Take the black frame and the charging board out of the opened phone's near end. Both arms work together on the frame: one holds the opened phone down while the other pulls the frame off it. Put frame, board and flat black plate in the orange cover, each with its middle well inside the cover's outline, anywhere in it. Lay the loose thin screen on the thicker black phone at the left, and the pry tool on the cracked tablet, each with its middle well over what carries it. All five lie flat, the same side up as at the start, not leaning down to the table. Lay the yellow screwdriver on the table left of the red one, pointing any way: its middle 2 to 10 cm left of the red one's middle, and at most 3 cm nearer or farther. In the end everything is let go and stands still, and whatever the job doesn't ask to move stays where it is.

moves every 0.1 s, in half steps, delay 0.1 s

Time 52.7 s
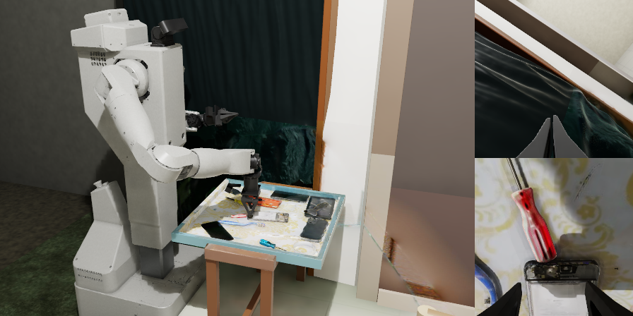C519 R514701677501600499518501598055e440624602 L500620762591474467503583444003e345637805

hold
R500502500
R499504502
R497508503
R496510501
R497510503500502500500
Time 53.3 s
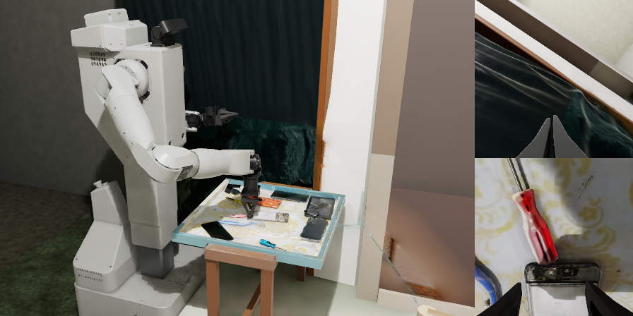C519 R514701677501600499517501598055e439625602 L500620762591474467503583444003e345637805

R497512503
R497514501
R499514502
R500514500
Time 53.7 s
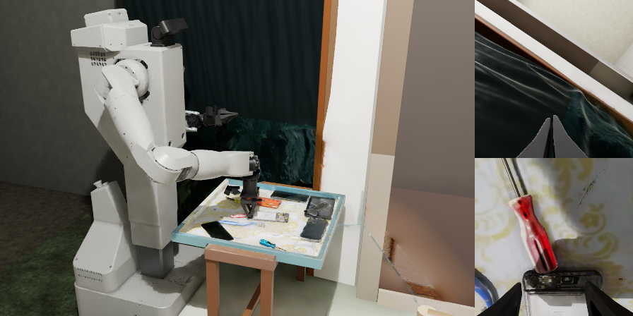C519 R513703677501600499517501599055e439626602 L500620762591474467503583444003e345637805

R501514503e495516509
R501514503e493516508
R497516503
R499514502
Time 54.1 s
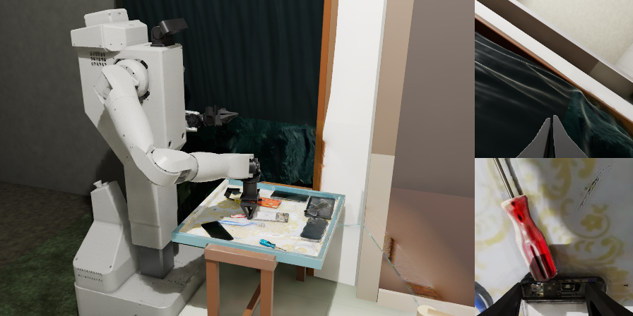C519 R513705677501600499518501598055e438628603 L500620762591474467503583444003e345637805

R500518500
R500500500
R500500500
hold
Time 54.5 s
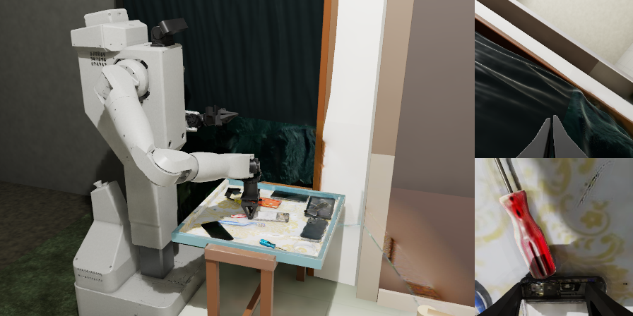C519 R514705678502600498517501598055e438628603 L500620762591474467503583444003e345637805

hold
R498502499500500500495
R498502499500500500495
R498502499500500500492
R499502502500500500492
R499502502500500500492
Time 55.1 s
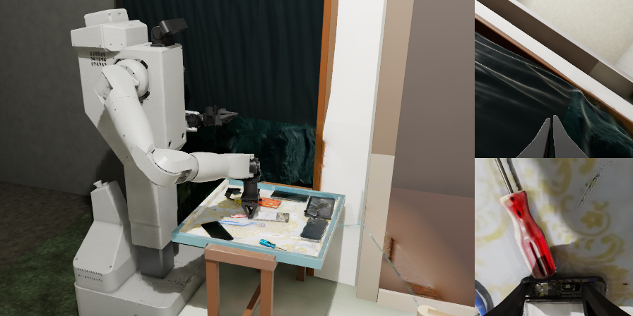C519 R514705678502600498517501598047e438628603 L500620762591474467503583444003e345637805

R500502500500500500492
R500502500500500500495
R500502500500500500495
R500502500500500500506
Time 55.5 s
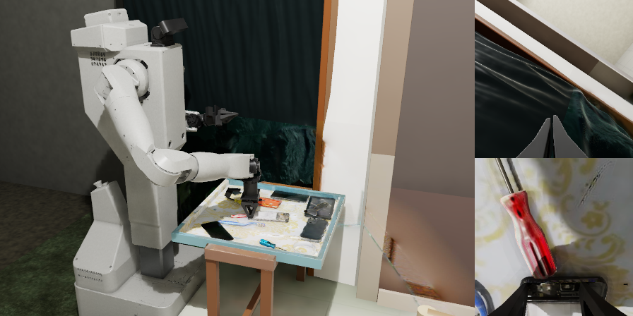C519 R514705677502600498517502599045e438628603 L500620762591474467503583444003e345637805

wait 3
R498494499
R498488499
R500470500
R501456503500502500500
R506454508501514498500
R511460512499524497500
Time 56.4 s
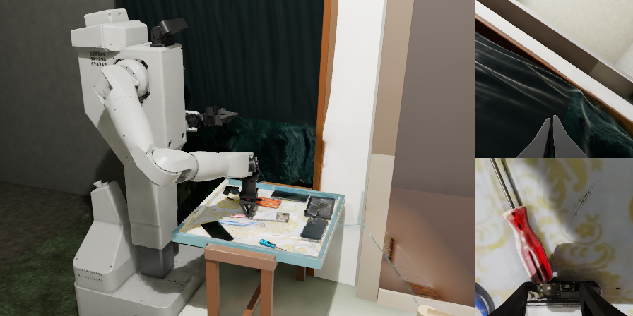C519 R512703679499600499519501598045e438628603 L500620762591474467503583444003e345637805

R511474523499532497500
R509486535501534498500
R507492547503534499500
R504496548502536501500
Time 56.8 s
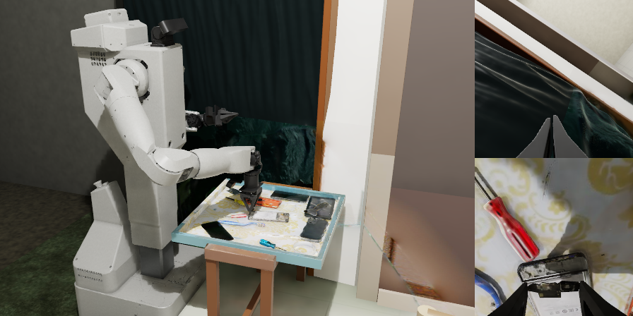C519 R515698681502600498541501591045e440628605 L500620762591474467503583444003e345637805

R503496546502536501500
R504498544502536501500
R506496542500536500500e522508527
R506496542500538500500e525504526
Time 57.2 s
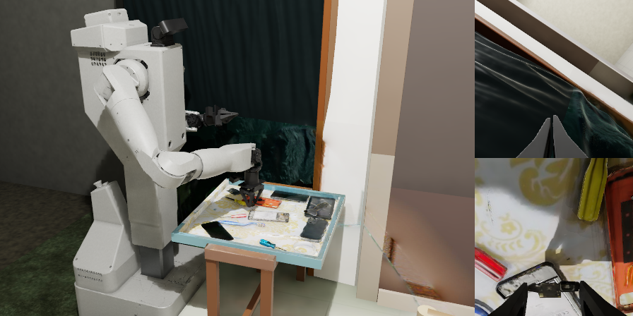C519 R515698690501600499564500577045e442633611 L500620762591474467503583444003e345637805

R508492543500536500500
R511490542502536501500
R511490542502536501500
R508494543502536501500e522504529
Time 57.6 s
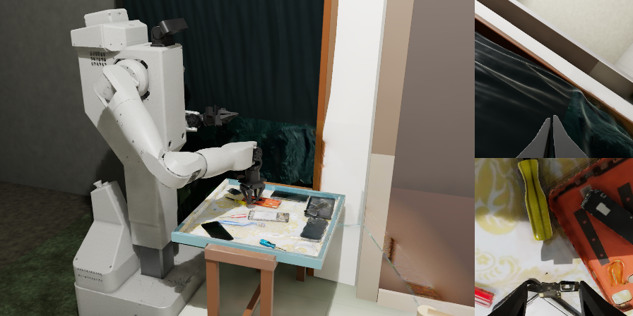C519 R517698697501600499582500558045e446635616 L500620762591474467503583444003e345637805

R503498546502536501500e522502527
R504496544500536500500
R511490540501538498500
R510490537502536501500
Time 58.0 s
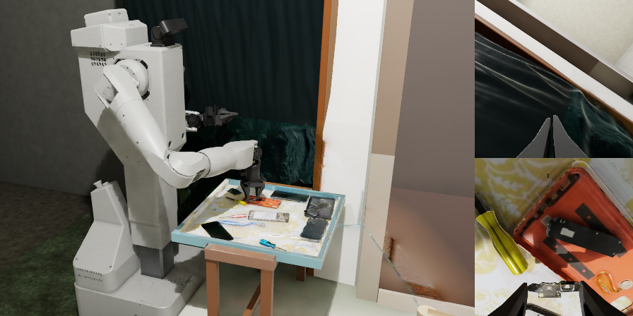C519 R517699705500600499594500534045e448637621 L500620762591474467503583444003e345637805

R507492524502522501500
R500504517502522501500
R499510515500530500500e500508513
R499508510500522500500e501504509
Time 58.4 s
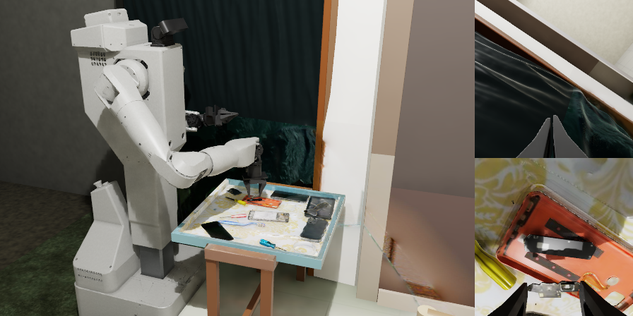C519 R518699709501600500599499515045e450638625 L500620762591474467503583444003e345637805

R502502507502510501500
R502504505502506501500
R505506504502508501500
R501508504502508501500
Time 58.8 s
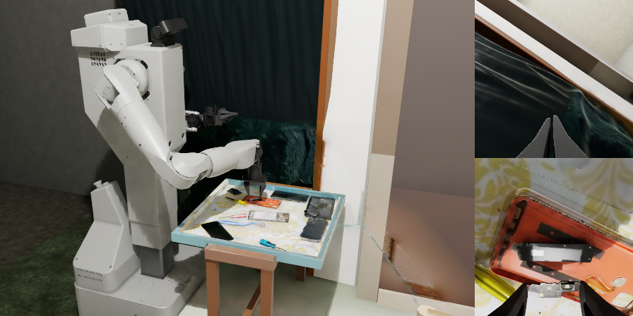C519 R519701709501600499600499506045e449639626 L500620762591474467503583444003e345637805

R499506504
R498506506
hold
R503496503
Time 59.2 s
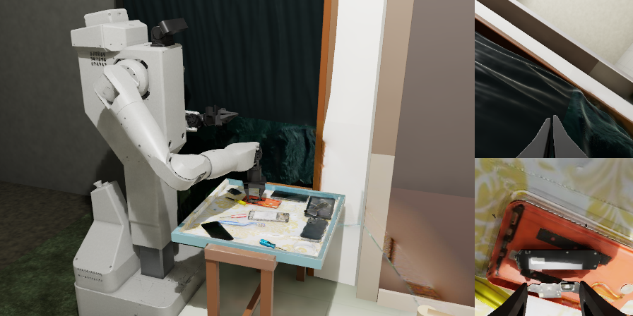C519 R518704709500600499600500503045e448641627 L500620762591474467503583444003e345637805

R503492503
R503492503
R501494503
hold
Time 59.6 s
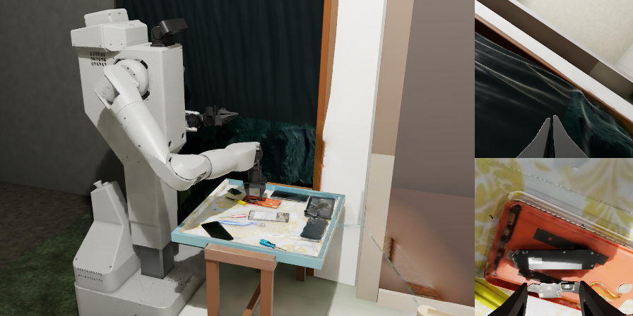C519 R519703709501600500600499503045e448641627 L500620762591474467503583444003e345637805

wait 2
R499502502
R499506502
R499510504
R499514504
R500514500
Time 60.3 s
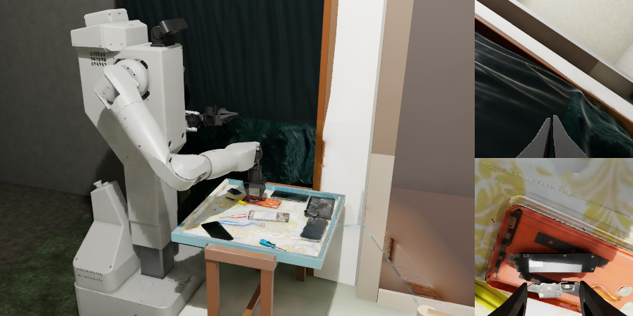C519 R519704710500600500600500503045e448641628 L500620762591474467503583444003e345637805

R500512500
R500506500498500499514e491512507
R500504500500500500507e494510506
R497504501
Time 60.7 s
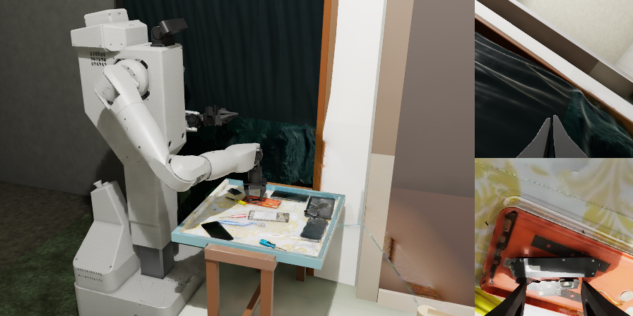C519 R519705710501600500600499502051e448643629 L500620762591474467503583444003e345637805

R498504499
R499504497
hold
hold
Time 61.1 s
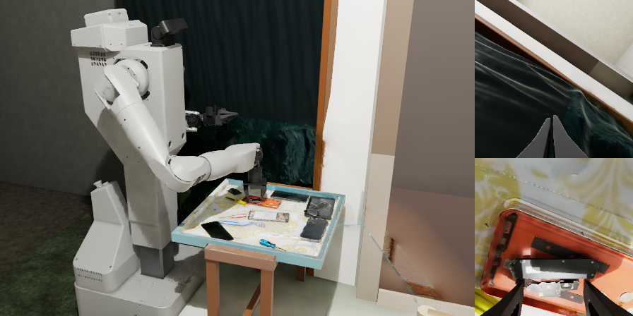C519 R519705710500600500600500502052e448643629 L500620762591474467503583444003e345637805

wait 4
R500492500
R500486500
R500468500
R499456502498498499500
R490454516499488497500
R486458527501478498500
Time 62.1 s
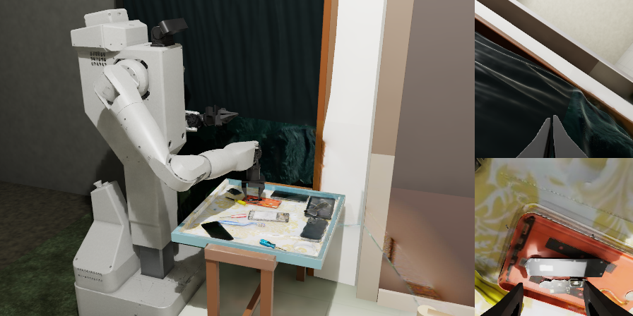C519 R516702712499600500600501504052e448642629 L500620762591474467503583444003e345637805

R470476543501474498509
R457490555500472500509
R466494549500478500506
R466490556501476498500
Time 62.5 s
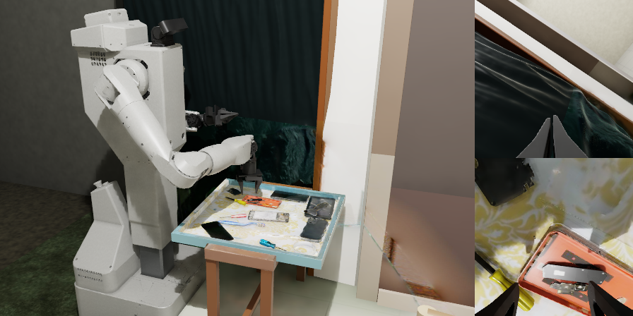C519 R511698718500600499598501520060e451640629 L500620762591474467503583444003e345637805

R461494556501474498500
R460494554500476500500
R462494554500478500500
R468492550501478498500
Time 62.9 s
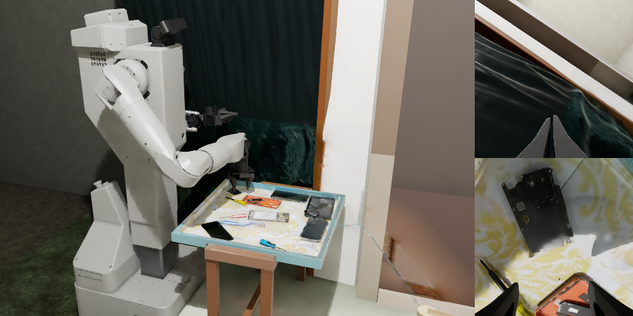C519 R503699728499600499594501535060e453641633 L500620762591474467503583444003e345637805

R474490544501478498500
R481492529501486498500e517490512
R488496523501484498500
R491498520501480498500
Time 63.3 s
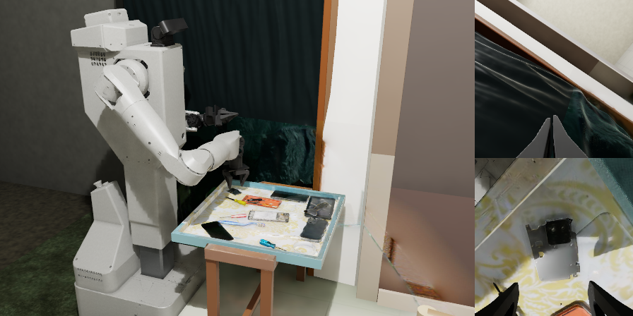C519 R497699735499600499588501547060e455641636 L500620762591474467503583444003e345637805

R491500520500480500500
R492500516500486500500
R497502509500490500500
R501506504501492498500
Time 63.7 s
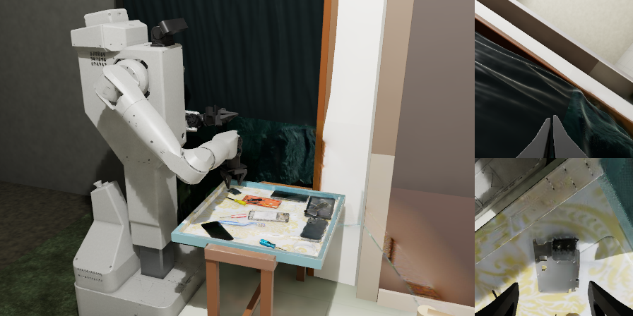C519 R495699738499600499582501557060e456640638 L500620762591474467503583444003e345637805

R501510503500490500500
R502510501500492500500
R502508501
R502506501
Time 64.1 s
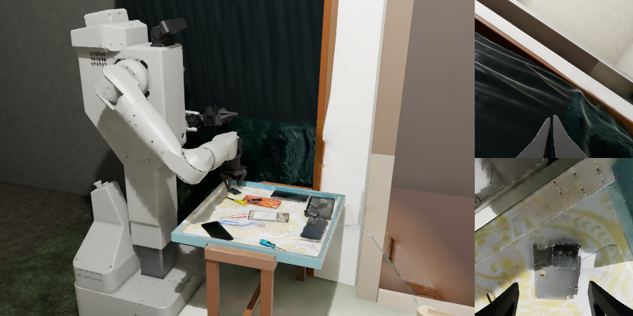C519 R495701739500600500579500562060e456640638 L500620762591474467503583444003e345637805

R500504500
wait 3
R501502503
R501504503500502500500
R502508505500504500500
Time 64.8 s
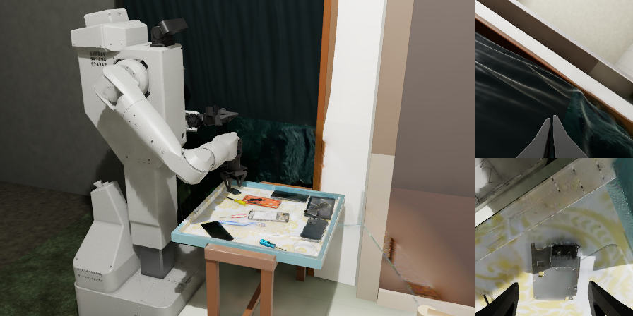C519 R496702739500600500579500562060e456640638 L500620762591474467503583444003e345637805

R502510505500506500500
R501512504
R499514504
R499514502
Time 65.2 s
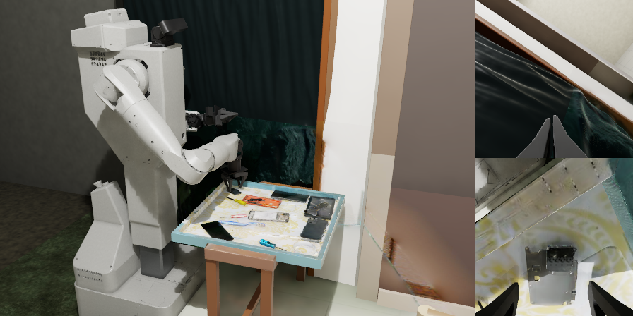C519 R496704739500600500580500560060e456641639 L500620762591474467503583444003e345637805

R500514500
R497514501
R500514500
R499514502e487516506
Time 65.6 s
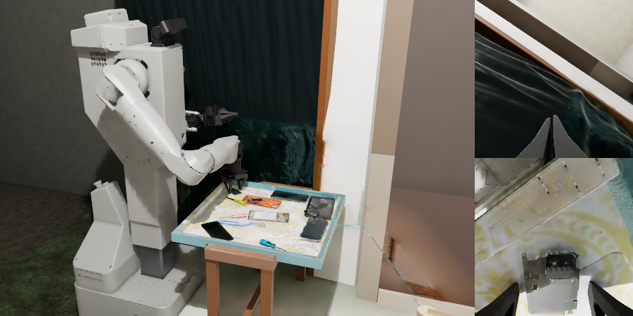C519 R496706739500600500581500559060e455642640 L500620762591474467503583444003e345637805

R500500500
hold
hold
hold
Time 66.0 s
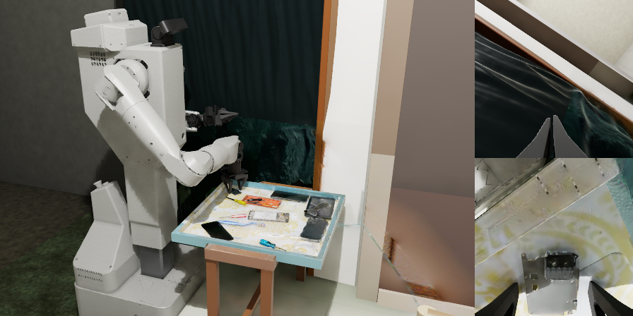C519 R496706739500600499581501559060e455643640 L500620762591474467503583444003e345637805

R502502501500500500495
R502502501500500500495
R499500502500500500492
R502500501500500500492
R502500501500500500492
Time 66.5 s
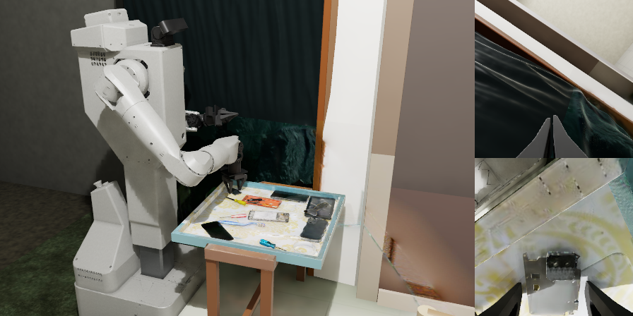C519 R496706739499600499580501559052e454643640 L500620762591474467503583444003e345637805

R504502501501500498492
R504502501501500498492
R504500501501500498492
R504500501501500498492
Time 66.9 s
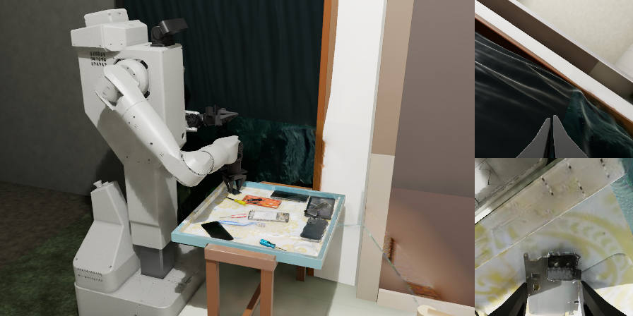C519 R496706739499600499580502559044e455643640 L500620762591474467503583444003e345637805

R504500501501500498495
R504500501501500498495
R504500501501500498506
hold
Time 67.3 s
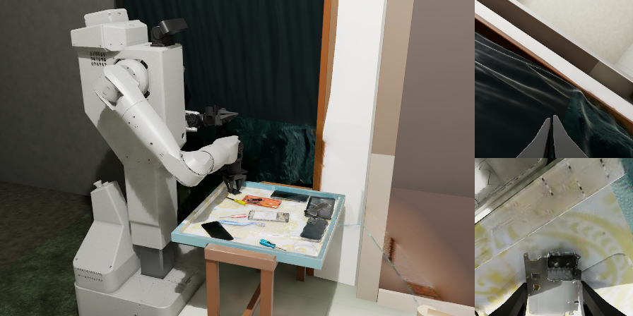C519 R496706739499600499580502559044e455643640 L500620762591474467503583444003e345637805

hold
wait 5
R504494501
R504488501
R503470499
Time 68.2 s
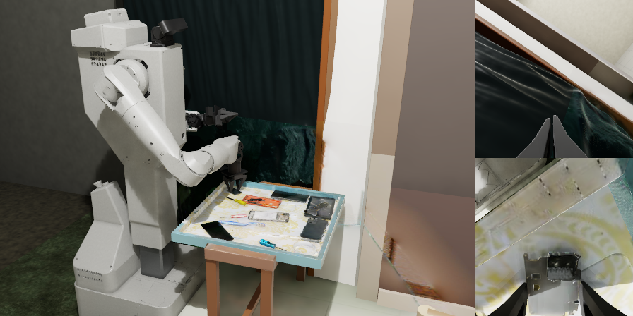C519 R496706739500600499580501559044e455643640 L500620762591474467503583444003e345637805

R504458495499498502500
R515460482499490502500
R537468468500486500500
R551482452497484501500
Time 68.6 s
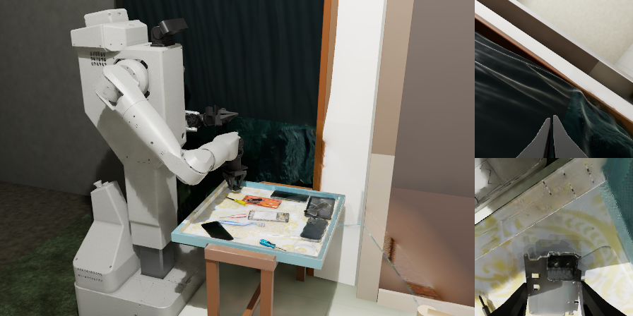C519 R497701739500600500577500563044e456641639 L500620762591474467503583444003e345637805

R556494443497486501500
R551498450497488501500
R552496448497490501500e515470476
R555496447497488501500e514468477
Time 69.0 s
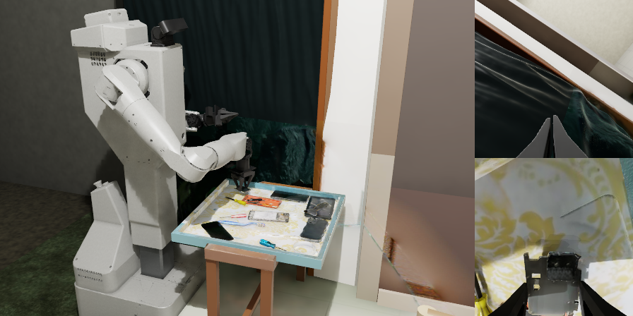C519 R507700731500600501570500571044e458636635 L500620762591474467503583444003e345637805

R558494448498488499500
R558496444497488501500
R556496443497486501500
R555496447497488501500
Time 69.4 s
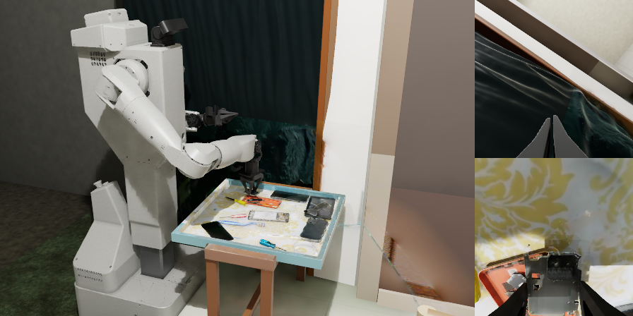C519 R517700723500600500562500578044e460632631 L500620762591474467503583444003e345637805

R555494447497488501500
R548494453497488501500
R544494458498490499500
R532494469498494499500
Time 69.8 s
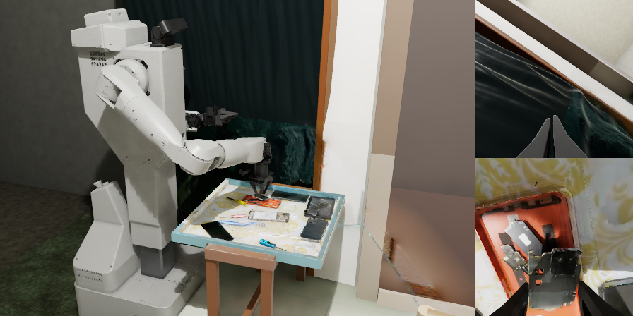C519 R527700715500600500554500584041e462628629 L500620762591474467503583444003e345637805

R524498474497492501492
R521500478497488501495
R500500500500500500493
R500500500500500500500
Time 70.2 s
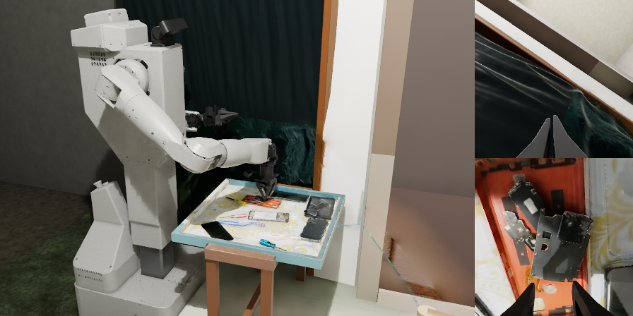C519 R532700710500600500550500587032e463626629 L500620762591474467503583444003e345637805

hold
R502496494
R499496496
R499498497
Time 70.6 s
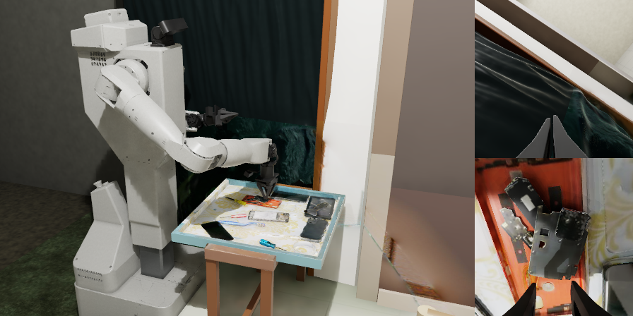C519 R532700711501600501550499587030e463626629 L500620762591474467503583444003e345637805

R496500499497506501525
R494502498497512501525
R492506499497518501516
R487508502497522503500
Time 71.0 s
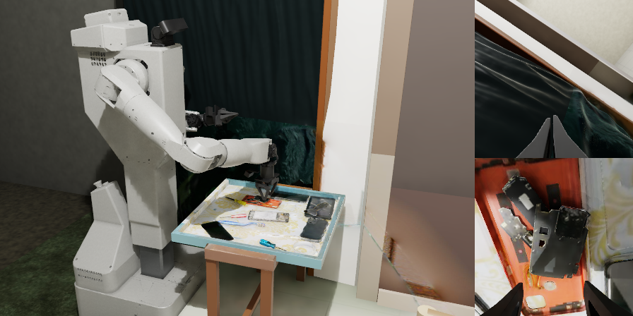C519 R532700710501600500554499584053e463626629 L500620762591474467503583444003e345637805

R489508502497514503500
R491506501499512502500
R492504504499514502500
R493504502499510502500
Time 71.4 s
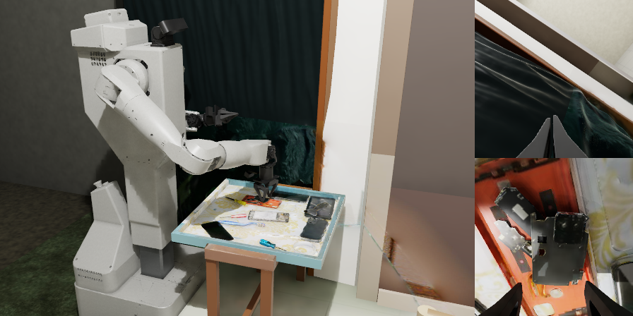C519 R531702710501600499563500577054e462628629 L500620762591474467503583444003e345637805

R494502500
R496500501
hold
hold
hold
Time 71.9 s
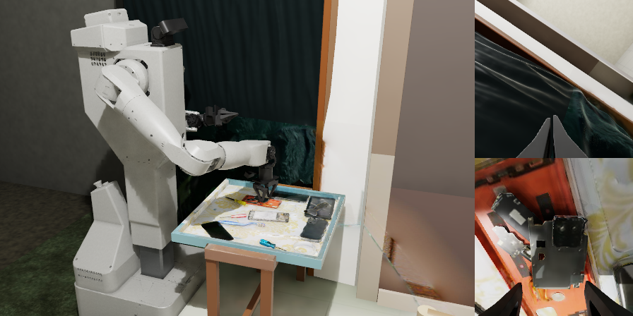C519 R530702710500600499565501576054e461629630 L500620762591474467503583444003e345637805

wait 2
R498500506
R497502508
R499504510
R499506510
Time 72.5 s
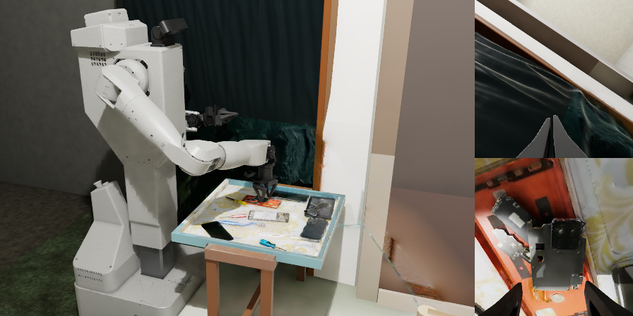C519 R530702711500600499565501576054e462629630 L500620762591474467503583444003e345637805

R498508506
R500510500
R501512496
R501512496
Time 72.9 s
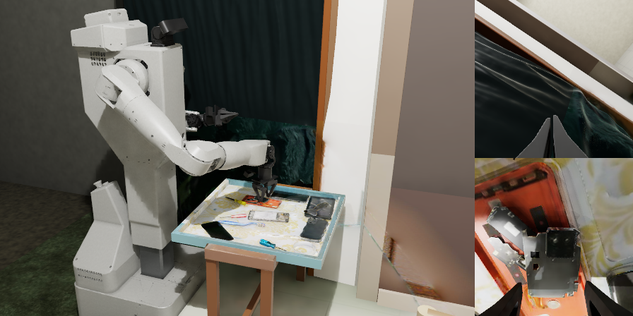C519 R530703713499600499565501576054e462630631 L500620762591474467503583444003e345637805

R501508498
R500506500
hold
hold
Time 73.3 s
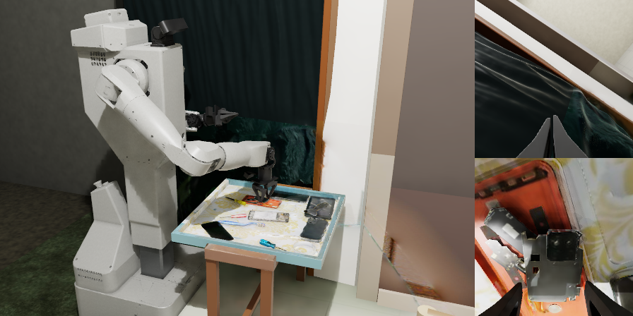C519 R529704712499600499566501575054e461630631 L500620762591474467503583444003e345637805

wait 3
R500500500498500499495
R500500500500500500495
R500500500500500500492
R501500498499500502492
R501500498499500502492
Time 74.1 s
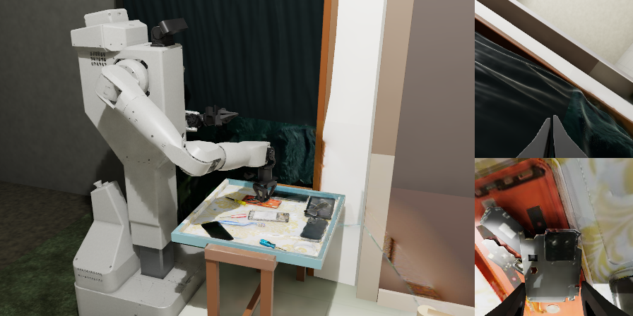C519 R530704713500600499565501576046e462630631 L500620762591474467503583444003e345637805

R501500498500500500492
R501500498500500500495
R501500498500500500495
R500498500500500500506
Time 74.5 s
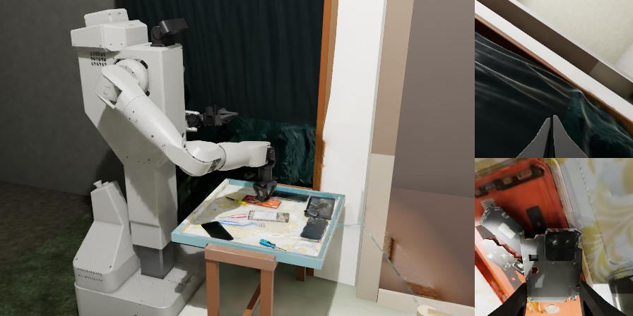C519 R530704713500600499566501576045e462630632 L500620762591474467503583444003e345637805

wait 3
R499494502
R499488502
R506482494500496500500
R515476486500492500500
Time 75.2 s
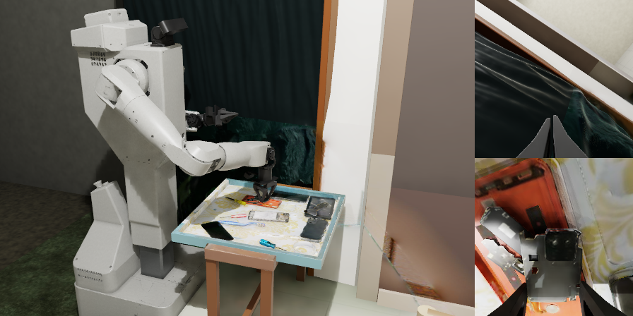C519 R530704713499600499565502576045e462630632 L500620762591474467503583444003e345637805

R524482481500486500500
R533488473498484499500
R531492477500486500500
R526496480501490498500
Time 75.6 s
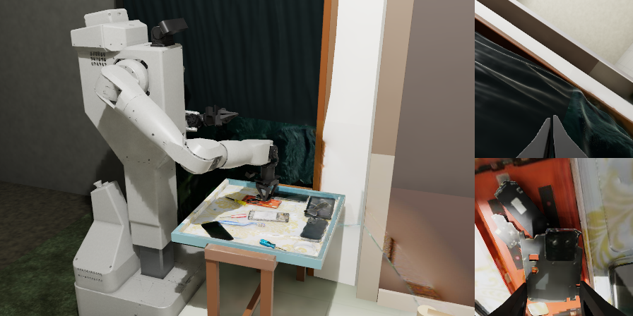C519 R533702710499600498557502582045e463628631 L500620762591474467503583444003e345637805

R519498488501490498500
R515498488500492500500
R515502488500490500500e499506504
R515502488500484500500e497506503
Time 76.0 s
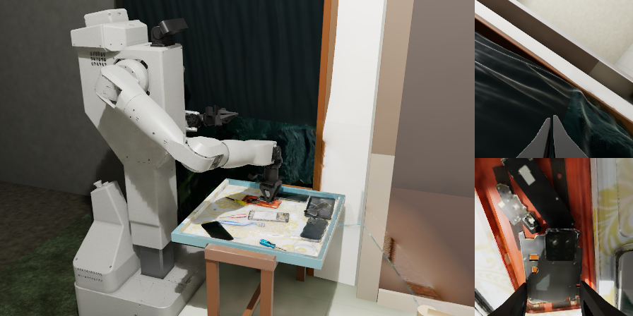C519 R536702707499600498552502586045e464626630 L500620762591474467503583444003e345637805

R511504493500484500500
R506506496500492500500
R503508499
R503504499
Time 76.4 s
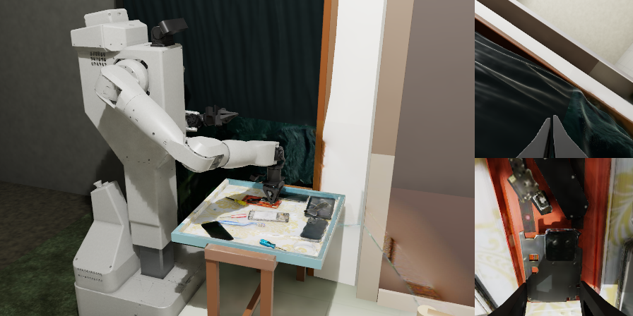C519 R539702705499600498545502589045e464626630 L500620762591474467503583444003e345637805

R503500499
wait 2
R503502503
R504506506
R504512506
R501514509
